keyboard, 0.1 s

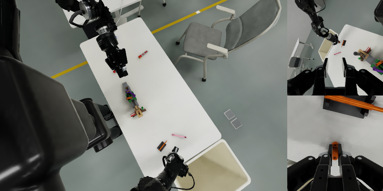R 185 831 -209, 15 98 -8, 48 0 88, 12. L -91 461 206, 38 48 -79, -65 75 14, 34. Camera 846, 0 97 23, 100 0 0

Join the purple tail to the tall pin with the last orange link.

R> r10 x12 L> d6 f1 s12 x8
